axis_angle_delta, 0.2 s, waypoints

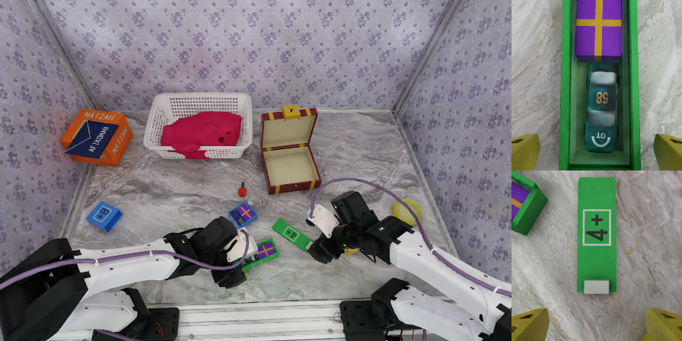R 183 -165 77, 31 37 -88, 77 -63 0, 62. L 144 63 36, 19 -47 -86, -93 -37 0, 73. Camera -122 35 848, 57 -4 -82, -4 -100 2

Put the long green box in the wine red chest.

right position: 0.3 0.4 0.0; rotation: 0.70 -0.60 0.39 1.3; gripper: 6.2
left position: 0.0 0.0 0.0; gripper: 7.3
